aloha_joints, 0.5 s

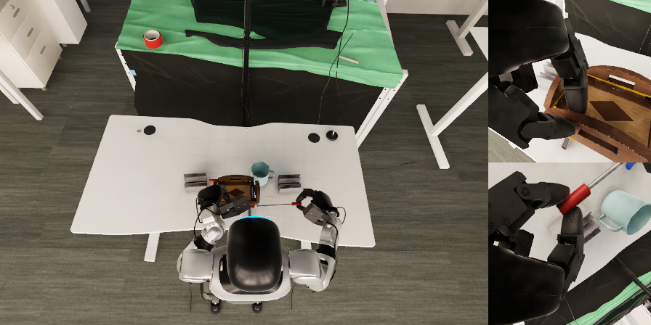R joints 5 -22 -22 4 -20 -16 30, 266 -199 116, 15 71 -68, 97 3 25, 10, tips 4 74 128, 3 93 124, -44 44 62. L joints -10 15 -34 -38 92 62 -58, 249 75 166, 6 -29 -95, -100 -4 -5, 10, tips 18 -73 127, 17 -86 129, -33 -36 59. Camera -133 37 1129, 50 -3 -87, -1 -100 2
[-0.170, 0.267, -0.600, -0.657, 1.604, 1.076, -1.020, 0.10, 0.018, -0.073, 0.127, 0.017, -0.086, 0.129, -0.033, -0.036, 0.059, 0.089, -0.386, -0.386, 0.066, -0.353, -0.272, 0.525, 0.10, 0.004, 0.074, 0.128, 0.003, 0.093, 0.124, -0.044, 0.044, 0.062]

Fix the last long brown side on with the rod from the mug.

[-0.079, 0.283, -0.565, -0.699, 1.368, 1.036, -0.767, 0.00, 0.018, -0.073, 0.127, 0.017, -0.086, 0.129, -0.033, -0.036, 0.059, 0.110, -0.376, -0.391, 0.041, -0.346, -0.260, 0.524, 0.00, 0.004, 0.074, 0.128, 0.003, 0.093, 0.124, -0.044, 0.044, 0.062]
